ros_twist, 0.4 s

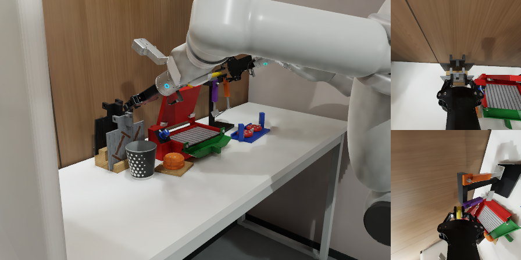R 652 -145 228, 88 26 -40, -41 -1 -91, 15. L 652 257 191, 85 7 -52, 8 -100 0, 31. Camera -152 909 467, 62 -71 -32, -75 -66 0

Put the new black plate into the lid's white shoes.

right_twist: {linear: {x: 0.000, y: 0.000, z: 0.000}, angular: {x: 0.00, y: 0.00, z: 0.00}}
right_gripper: {position: 0.000}
left_twist: {linear: {x: 0.030, y: 0.004, z: 0.004}, angular: {x: 0.00, y: -0.06, z: 0.00}}
left_gripper: {position: 0.032}
